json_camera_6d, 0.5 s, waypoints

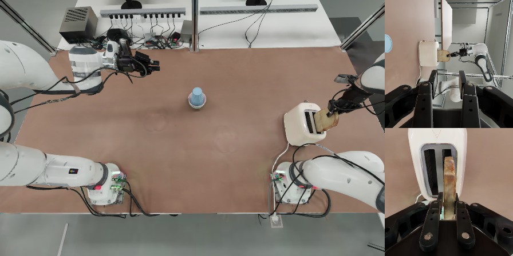R 689 -64 737, 0 58 81, 100 7 -5, 18. L -168 -296 714, 99 3 11, 11 -35 -93, 29. Camera 932, -1 -35 -94
{"right": {"position": [0.689, -0.064, 0.737], "rotation": [0.082, -0.811, 0.579, 0.997, 0.069, -0.045], "gripper": 0.018}, "left": {"position": [-0.168, -0.296, 0.714], "rotation": [-0.010, -0.935, 0.356, 0.114, -0.355, -0.928], "gripper": 0.029}}

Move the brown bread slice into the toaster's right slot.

{"right": {"position": [0.693, -0.059, 0.749], "rotation": [0.086, -0.813, 0.575, 0.996, 0.079, -0.037], "gripper": 0.017}, "left": {"position": [-0.168, -0.295, 0.714], "rotation": [-0.012, -0.936, 0.351, 0.126, -0.350, -0.928], "gripper": 0.030}}
